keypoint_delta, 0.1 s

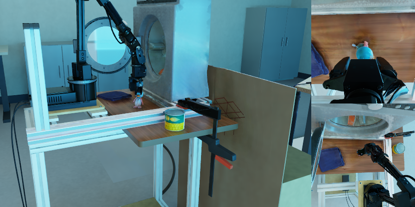R -75 282 1105, 0 100 0, 41 0 -91, 50. Camera 355, 0 29 96, 100 -1 0

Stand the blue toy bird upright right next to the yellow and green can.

R510513504497499499499500500
